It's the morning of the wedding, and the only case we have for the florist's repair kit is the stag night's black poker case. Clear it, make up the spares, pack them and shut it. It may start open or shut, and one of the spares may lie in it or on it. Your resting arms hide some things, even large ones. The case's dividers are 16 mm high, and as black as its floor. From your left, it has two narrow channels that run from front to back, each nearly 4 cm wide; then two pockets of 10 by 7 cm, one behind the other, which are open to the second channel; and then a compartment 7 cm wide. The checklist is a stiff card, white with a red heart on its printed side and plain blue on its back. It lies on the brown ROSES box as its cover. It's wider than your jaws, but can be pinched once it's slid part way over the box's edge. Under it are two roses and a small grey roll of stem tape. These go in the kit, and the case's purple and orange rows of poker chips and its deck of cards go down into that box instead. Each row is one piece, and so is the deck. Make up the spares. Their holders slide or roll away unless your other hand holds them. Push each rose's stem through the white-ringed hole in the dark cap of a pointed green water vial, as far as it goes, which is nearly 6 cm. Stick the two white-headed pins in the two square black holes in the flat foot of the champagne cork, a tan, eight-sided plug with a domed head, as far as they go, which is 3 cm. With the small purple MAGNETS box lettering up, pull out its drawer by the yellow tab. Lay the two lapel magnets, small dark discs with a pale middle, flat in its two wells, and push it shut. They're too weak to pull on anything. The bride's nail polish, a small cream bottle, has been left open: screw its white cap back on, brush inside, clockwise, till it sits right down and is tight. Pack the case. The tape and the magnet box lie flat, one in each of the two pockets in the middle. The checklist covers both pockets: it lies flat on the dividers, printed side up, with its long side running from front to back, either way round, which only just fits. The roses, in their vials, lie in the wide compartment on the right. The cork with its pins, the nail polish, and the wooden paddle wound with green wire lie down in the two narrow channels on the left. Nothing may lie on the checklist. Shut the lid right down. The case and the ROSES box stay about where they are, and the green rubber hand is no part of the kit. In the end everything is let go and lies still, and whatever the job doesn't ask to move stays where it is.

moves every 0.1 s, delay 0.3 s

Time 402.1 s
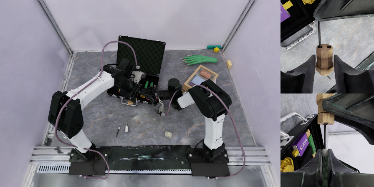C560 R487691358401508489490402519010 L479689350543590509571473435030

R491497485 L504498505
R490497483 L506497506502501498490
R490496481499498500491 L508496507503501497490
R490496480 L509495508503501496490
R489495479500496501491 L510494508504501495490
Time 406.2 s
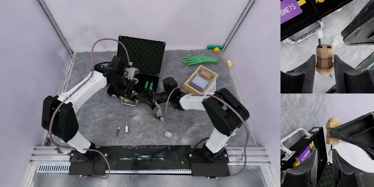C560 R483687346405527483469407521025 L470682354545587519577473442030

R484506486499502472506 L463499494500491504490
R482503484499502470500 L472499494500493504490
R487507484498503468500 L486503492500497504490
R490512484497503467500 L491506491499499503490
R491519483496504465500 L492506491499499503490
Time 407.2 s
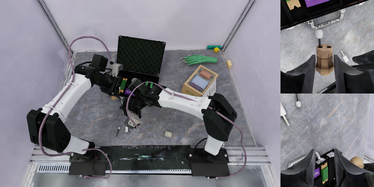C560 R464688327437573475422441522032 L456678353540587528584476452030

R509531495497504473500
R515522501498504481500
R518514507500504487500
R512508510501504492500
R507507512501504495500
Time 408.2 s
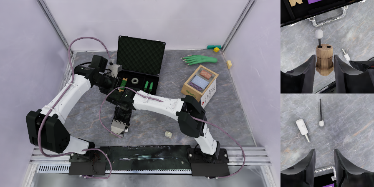C560 R462697320467590472407474526032 L455679353539588528585478452030

hold
hold
hold
hold
L491500504500496500490
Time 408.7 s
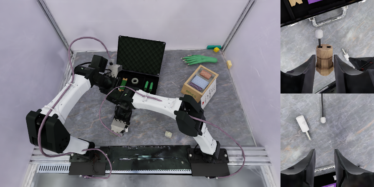C560 R463699322468591472407475527032 L455679353539588528585478452030

L481500507500493500490
R498501497498499500500 L469500510500488500490
R497503496496499499500 L463500512500486500490
R496503495495498499500 L465500510500486500490
R495502494495498499500 L472500508501489500490
R497500493495498500500 L483499504501493500490
R495499490492497499500 L486499504501494500490
R493501488490497498500 L487499505501495500490
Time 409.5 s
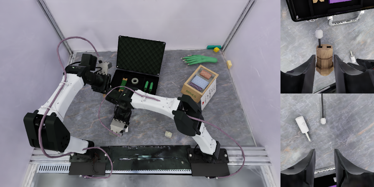C560 R462701322470591471406477527032 L443679357533588534592478467030

R492502487489496498500 L486499505501494500490
R496505486489496497500 L487499505501494500490
R499503485489496497500 L489499505501495500490
R499499487491497498500 L492499505501496500490
R498498487491497499500 L495499504
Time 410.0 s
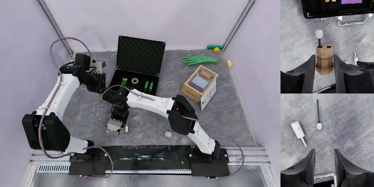C560 R459702320472589464406482527032 L438679358531588536594478473030

R498499487491496498500 L497499503
R496500487490496498500 L498499503
R498500488492497499500 L498499503
R502500489493497499500 L498499503
R504497490495498499500 L499499503
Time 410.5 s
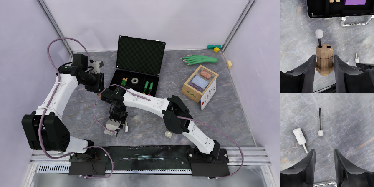C560 R457703318475587457405486527032 L436679358530588536594478475030

R503496491496498500500 L499499503
R501496492496498501500 L499499503
R500496493496498501500 L499499503
R500496494497498501500 L500499503
R500497496 L500499503
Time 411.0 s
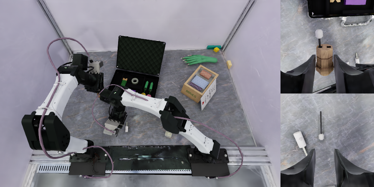C560 R457704317477586454404489526032 L436679358530588536594478475030

R499498498 L500499502
hold
hold
hold
hold
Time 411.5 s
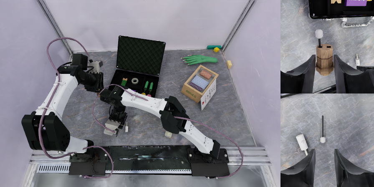C560 R458703316478584451404489525032 L436679359530588537595478476030

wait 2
R499502498
R499503495501501500500
R499510496
R500518497
R500519498
R498516499
R497512499
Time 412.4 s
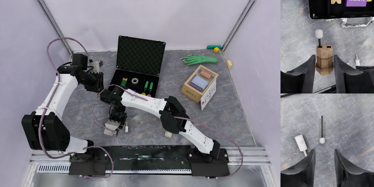C560 R458706315478584451404489525032 L436679359530588537595478476030

R497511499
R499511498
R499508498
R500509498
R500510497
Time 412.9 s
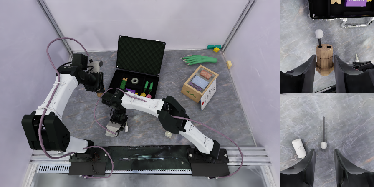C560 R458711316477584452404488525032 L436679359530588537595478476030

R502512497
R501509497
R501507497
R501505497
R502505497
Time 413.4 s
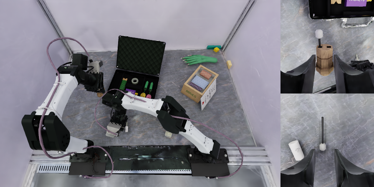C560 R457713316476584452404487525032 L436679359530588537595478476030

R502505496
R502504496
R502502497
hold
R501500498
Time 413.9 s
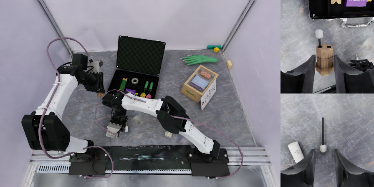C560 R457715315476584452404488526032 L436679359530588537595478476030

R501501498
R501501499
R501499499500499499468
R501499498500499499468
R501498500500500499479
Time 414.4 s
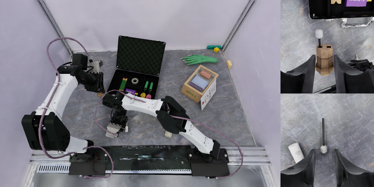C560 R457715315476584452404488527032 L436679359530588537595478476030

R502498502500500499491
R502498504500501499491
R502498505500501499491
R502491505
R502484506501501500491
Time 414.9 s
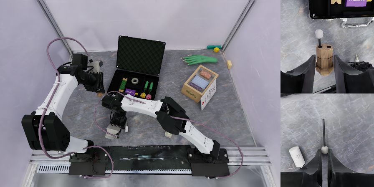C560 R457715314477584452404488526010 L436679359530588537595478476030

R502474517502503506491 L503503495498502496490
R503467529503505511491 L506507489496503493490
R504464540504506517491 L511513481493505487490
R502461551505508523491 L515519473491508483490
R497465547505506524491 L517521470490509482490
R493469546506505526491 L519519469490510481490
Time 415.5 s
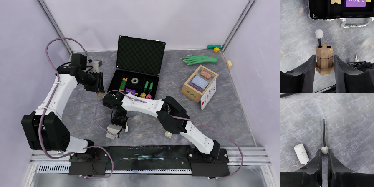C560 R460712317475584452405489529010 L436679359533587537594474477030

R491471544506503528491 L521517468491511479490
R491473538506502526491 L520516469491511481490
R491469541507503528491 L521518467490511479490
R491464548508504529491 L522518466490511478490
R492465544508503527491 L521518466489510479490
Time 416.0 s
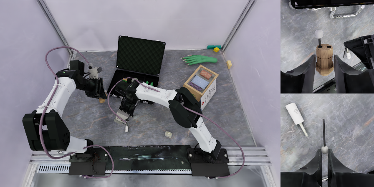C560 R465708333455579459413470539010 L439686351551582526586455475030

R490464543509503527491 L521520465488510478490
R490465537509502526491 L520517466488510478490
R491466532508502524491 L520516466488510479490
R489467524508500521491 L517511472490508483490
R486467514507500518491 L516508473491507484490
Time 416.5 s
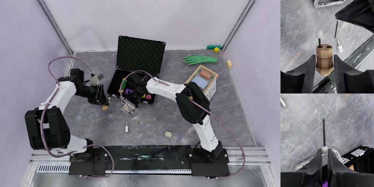C560 R466705347436569467425451545010 L443691343567573515574438472030

R484469504506499515491 L515506475492506484490
R484470498505500513491 L514507473490505485490
R486471499505500511491 L513505475490504487490
R486472497504499510491 L512502479492503489490
R486473496504499509491 L510499482493502491490
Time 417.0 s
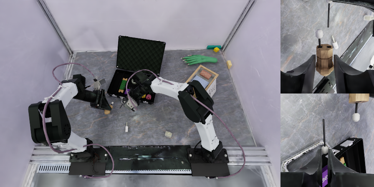C560 R464702352427562471433441545010 L446695339576565508564429471030

R488475495503499508491 L509499483493502492490
R488477494503499507491 L509500483492501492490
R489476495503499507491 L509500482492501492490
R490477498504500507491 L507500484493501493490
R493478501504500507491 L505499490495501496490
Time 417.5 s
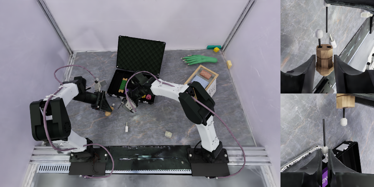C560 R462701349425560472434439544010 L447696338578562506560426470030

R494478503504500506491 L502498496498500498490
R494478504504500506491
R494478504504500506491
R494479504504500506491
R495485503503500504491
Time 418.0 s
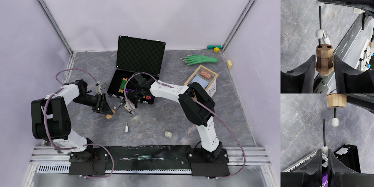C560 R461700347425559471435439544010 L449696333582557501556421475030

R497493501
hold
R500503499
R500503499
R500503499
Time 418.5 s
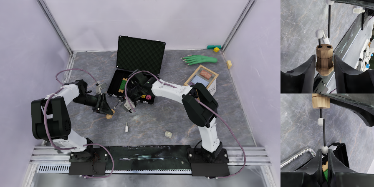C560 R459694349422557474438434542010 L449696333582557501555421475030

R500503499
R500503499
R500503499
R500503500
R500503500
R500502500
R500503500
R500503500
R500502500
R500503500
R500502500
R500502500
R500502500
R499502498
R498502496
R497501494
R497501493
R498501496
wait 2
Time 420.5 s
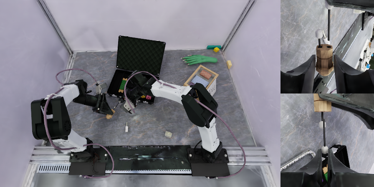C560 R458695347422557472437434542010 L449696334582557501556421474030

R502501501
R502501501
R502501501
R502501501
R501498502
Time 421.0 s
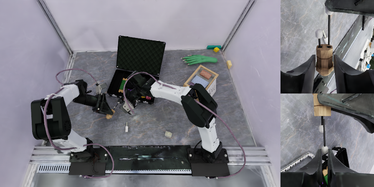C560 R458695346422556472438434542010 L449696334582558501556421474030

R501497502
R501498501
R501498501
R501497501
R500495501
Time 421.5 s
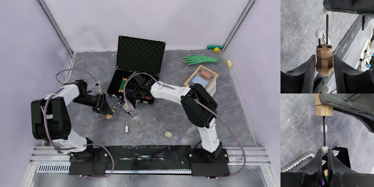C560 R458696346422557473437435543010 L449696334582558501556421474030

R500495500
R500495500
R500495500
R500496500
R500497500
hold
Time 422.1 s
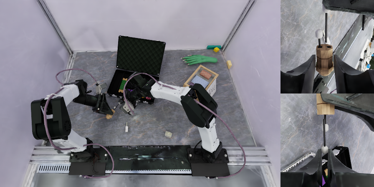C560 R458696346422557473437435542010 L449696334582558501556421474030

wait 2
R499501498
R499500497500499500491
R497500495
R496500492500498500491
R496500492
R496500492500498500491
R497500494
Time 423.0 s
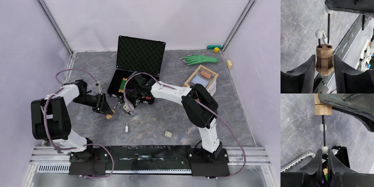C560 R458695346422557473438434542010 L449696334582558501556421474030

R497500494
R497500494 L501500500
R497499492499499501491 L501499501
R496499491 L501499501501500499490
R496499491 L501499502
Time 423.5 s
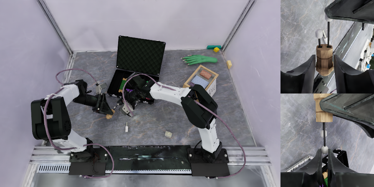C560 R457695344423557472437434541010 L449696334582558501556421474030

R495499489 L501499502
R493498486 L501499502
R493498485 L501498502
R491498483498498502491 L501498502
R490498481498497502491 L501498503
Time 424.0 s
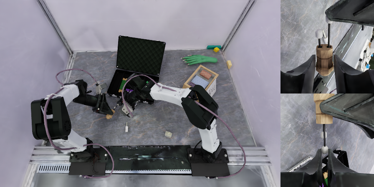C560 R457695343422557473437434542010 L449696333582558501556421475030

R489498480498497502491 L501498503
R488497478498496502491 L502498503
R488497478498496502491 L502498503
R491497483498496502491 L502497503
R493497484498496502491 L502497503
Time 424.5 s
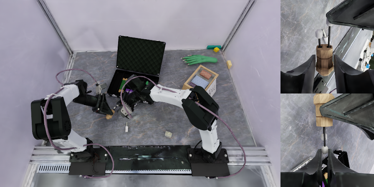C560 R455695341422557474437434542010 L449696333581558501556421475030

R493497484498496503491 L502497503502500498490
R493496484498496503491 L502496504
R493496483498495503491 L502496504
R493497483497495502491 L502497504
R493497483497495502491 L501497504
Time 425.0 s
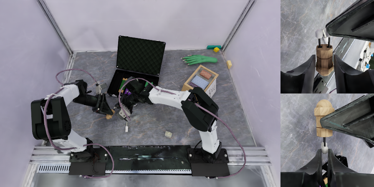C560 R454695338422557473438434542010 L449696333582557501556421475030

R493497484497495502491 L501497505
R493497484498495503491 L501497505
R492497483498495503491 L501497505
R493497483498495503491 L501497505
R493497484498495502491 L500497505
R493497485498495502491 L500497505
R493497485498495502491 L500497505
R493497485498495502491 L501497505
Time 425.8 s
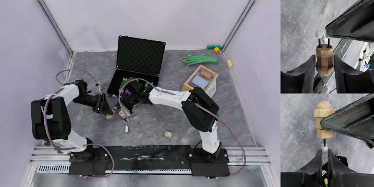C560 R454695338422557474438434542010 L449696333582557501556421475030

R496499493499497501491 L501499503
R500500500500500500491 L501500501500500500490
R500500500500500500516
R500500499500499500516
R499500499500499500514
R501500502
R503501507 L499501497
R504501509 L499501497
R504501508 L499501497
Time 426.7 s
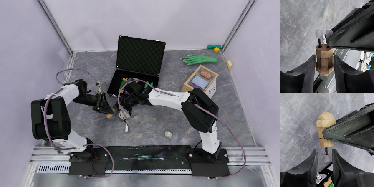C560 R453695335422556471437434541025 L449696335583556503555421473030

R509498510 L499501497
R514495512 L499501497
R521491517 L499501498
R525487520 L499501498
R518489513 L499501506500500504490
R510493506 L499502514501499507490
R503497500 L500503529503498512490
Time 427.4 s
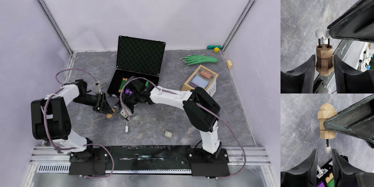C560 R458693340422557473438435543025 L449695335583556503555420474030

R500498498 L500505541505497516490
R499497499 L499507543505496517490
R499497500 L498510548505495518490
R499497501 L497513549504494519490
R498497501 L497513549504494518490
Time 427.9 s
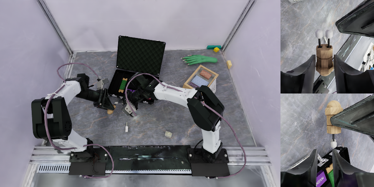C560 R461692342422557473437435543025 L451693343576565505563428471030

R498497501 L496512551506494519490
R499497501 L496512552506494520490
L495511550507494519490
L496511553507494520490
L494512553507493520490
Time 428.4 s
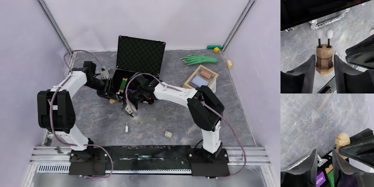C560 R461692342422557472437435542025 L451694359561579511578444471030

L494511551507493520490
L494512550506493520490
L493511549506493521490
L493511547505494520490
L493511543505494520490
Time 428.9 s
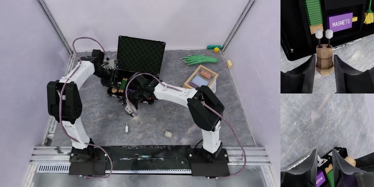C560 R461692342422557472437435542025 L452695377543588520588464471030

L491511536504494518490
L491511531503495516490
L491510527502495514490
L491510523502496512490
L492510516501496510490
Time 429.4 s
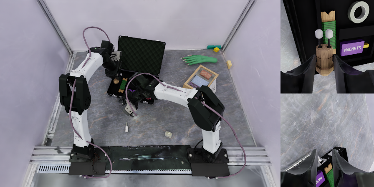C560 R461691342422557472437434542025 L453695392525593527595483472030

L493510513501497509490
L495509513502497508490
L495509515502497508490
L496509515502497507490
L496509516502498507490
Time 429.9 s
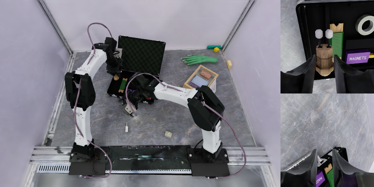C560 R461691342422557472437434542025 L452695398516594529596491474030

L495509514502498507490
L495509511502498506490
L495509508501498505490
L495508506501498504490
L496508507501498504490
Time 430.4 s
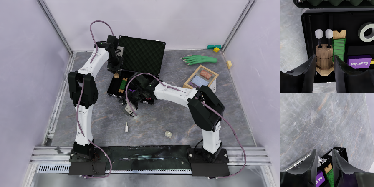C560 R461691342422557472437434542025 L452695401512595530597496475030

L496509507502498503490
L496509507502499503490
L497508507502499503490
L498507506
L499506505
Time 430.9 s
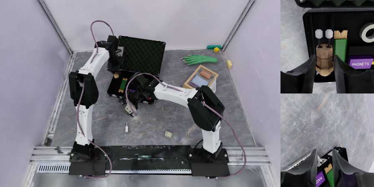C560 R461691342422557472437434542025 L451696401510595530597497476030

L500503503
hold
hold
L500501498
L500501497
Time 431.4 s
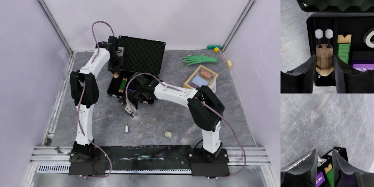C560 R461691342422557472437434542025 L451697403508594532597500476030

L500500497
L500500497
L500499498
L500499499
L500498499
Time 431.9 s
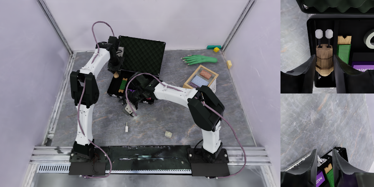C560 R461691342422557472437434542025 L451698403508595532597500476030

L501498499
L500498499
L500498499
L500498499
L500498499
L500498499
R501502497502500497513 L500499501
R502505493505499494513 L499501502499501499490
R504509486510498487510 L499507502
R505512480514497482500 L499513502
R508514477516497478500 L499522503
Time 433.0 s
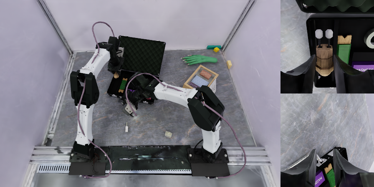C560 R461691342423557473437434541037 L451698403508595531597500476030

R512516478518498475500 L499531503
R516519481519499473500 L499528504
R518520482519499472500 L500522507
R520520483520499472500 L500513509503500499490
R520521484520499472500 L500509509503500499490
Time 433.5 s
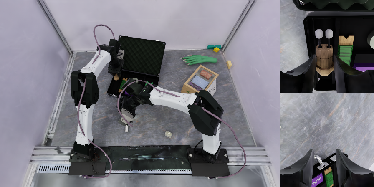C560 R460694332438575479422443526038 L450704401507596529597500476030

R521523485520499471500 L500507507
R522525486520499471500 L499506506
R522529487520500470500 L499506505
R524534488519500469500 L499506505
R524533493515502473500 L499506504
